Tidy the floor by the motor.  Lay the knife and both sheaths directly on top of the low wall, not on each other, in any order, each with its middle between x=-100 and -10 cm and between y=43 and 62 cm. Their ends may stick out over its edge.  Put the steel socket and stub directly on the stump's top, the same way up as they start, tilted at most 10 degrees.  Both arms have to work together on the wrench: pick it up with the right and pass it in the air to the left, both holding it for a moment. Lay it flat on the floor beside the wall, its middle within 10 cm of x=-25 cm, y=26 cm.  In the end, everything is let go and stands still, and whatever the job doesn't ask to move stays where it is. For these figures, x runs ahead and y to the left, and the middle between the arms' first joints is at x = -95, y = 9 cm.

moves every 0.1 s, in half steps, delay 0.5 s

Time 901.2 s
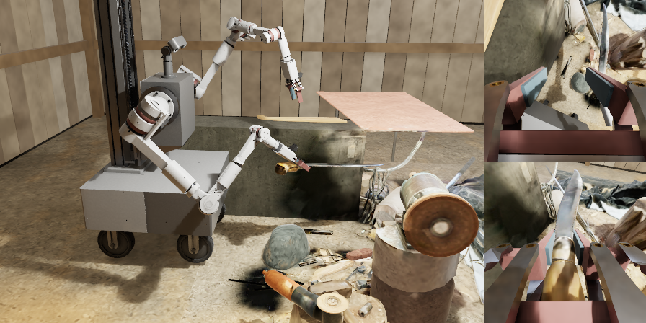C520 R567664691572561534543500410025e469676617 L564607733529595510533500406059e491527795

R488454524 L529566469e531558474
R494478510 L521558491e530540499
R499490502 L511546499
Re494506513 L506524502
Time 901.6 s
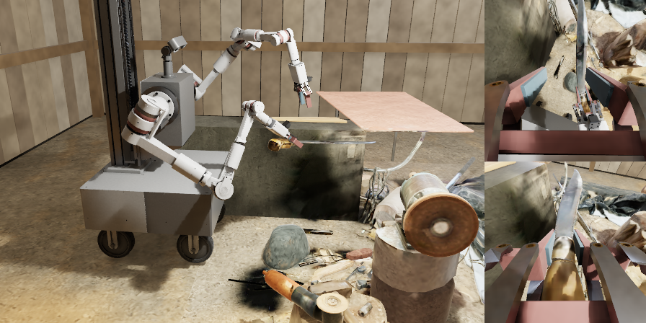C520 R560641702571561536545500411025e481666627 L573611712529595509530500405059e496541776

Re493508515 L502506501
hold
hold
hold
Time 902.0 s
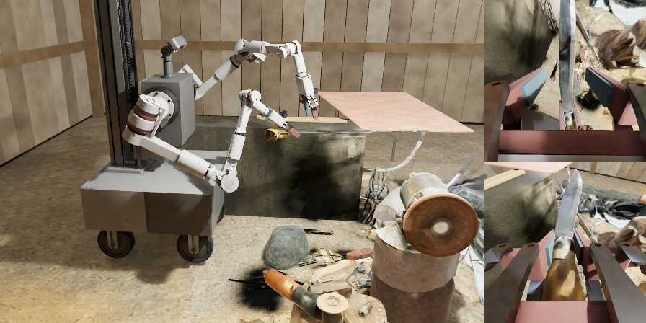C520 R558637704571560536545500411025e483663633 L577621710529595509530500405059e500549770

hold
hold
hold
hold
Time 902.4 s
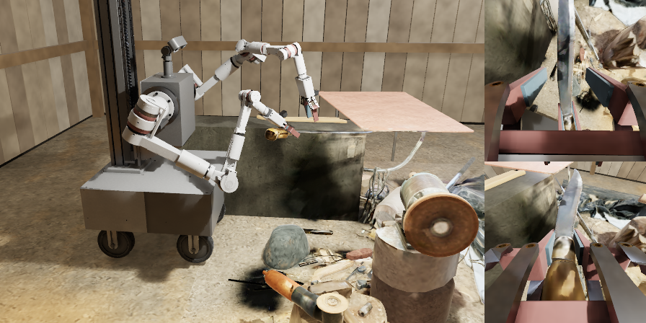C520 R558636704571560537546501411025e483663635 L577621710529595509530500405059e501549771

L504520501
L509540502
L512548505
L513548506
L512544505
L510538503e521524513
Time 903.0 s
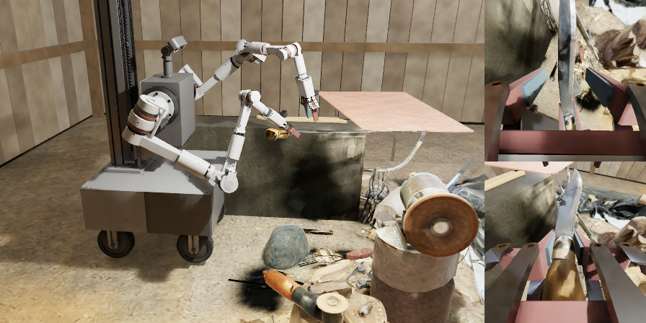C520 R558636704571560537545501411025e483663635 L578624710529595509530500405059e501551771

L506526502e518522513
L503516500
L503508500
hold
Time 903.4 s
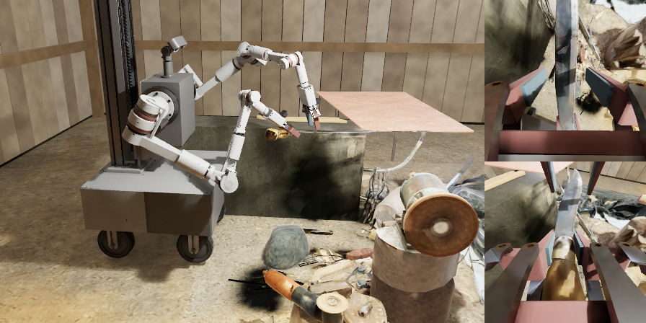C520 R558636704571560537545501411025e483663635 L580633711529595509530500405059e504553772

hold
hold
L500500500500502500460
L500500500500502500460
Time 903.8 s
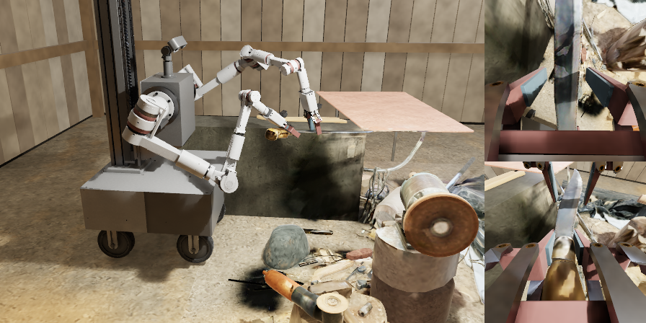C520 R558636704571560537545501411025e483663635 L582637712529595510530500405059e506556773

L500500500500500500460
L500500500500500500462
L500500500500500500462
L500500500500500500462
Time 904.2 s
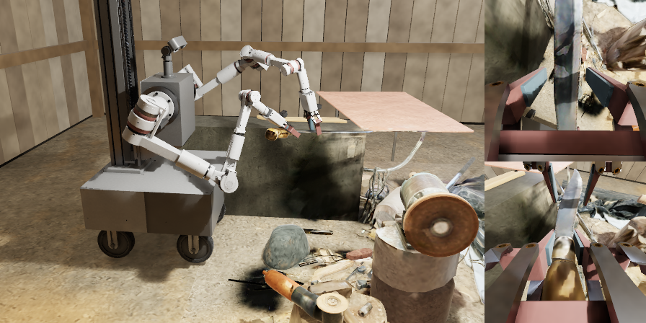C520 R558636704571560537545501411025e483663635 L582637711529595509530500405044e506557773

hold
hold
hold
hold
